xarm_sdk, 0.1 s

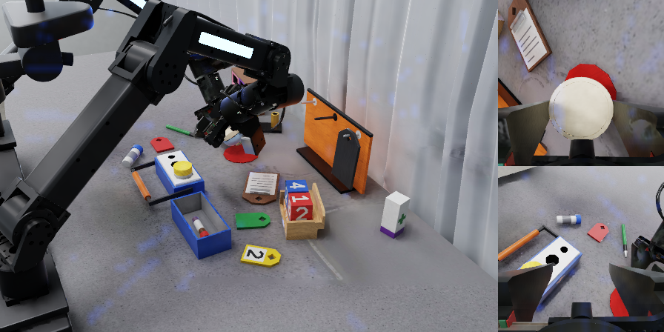R 393 14 143, -33 74 -59, 81 54 23, 68. L 500 106 53, 16 -55 -82, -31 76 -57, 61. Camera 23 -833 611, 41 74 -53, 87 -49 0
right.set_servo_cartesian([392.6, 13.9, 143.2, 158.3, -50.8, 141.1])
right.set_gripper_position(693)
left.set_servo_cartesian([499.6, 105.9, 53.1, -145.0, -2.7, -159.9])
left.set_gripper_position(627)

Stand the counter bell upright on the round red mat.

right.set_servo_cartesian([412.5, 35.0, 158.6, 145.3, -52.7, 148.8])
right.set_gripper_position(769)
left.set_servo_cartesian([497.1, 137.0, 59.7, -142.0, 2.1, -158.7])
left.set_gripper_position(512)
